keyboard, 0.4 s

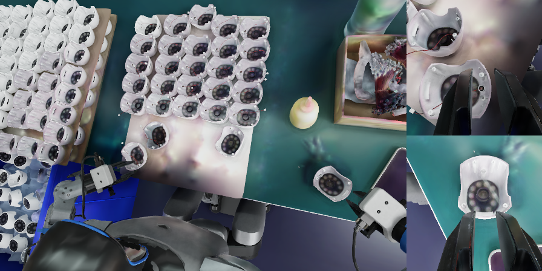R 160 644 -36, -52 72 45, 67 1 74, 19. L -380 648 39, 68 63 38, 33 20 -92, 20. Camera 709, -26 95 17, 96 27 0

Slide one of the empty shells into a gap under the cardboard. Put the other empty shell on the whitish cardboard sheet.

L> d53 r11 w20 e12 j1
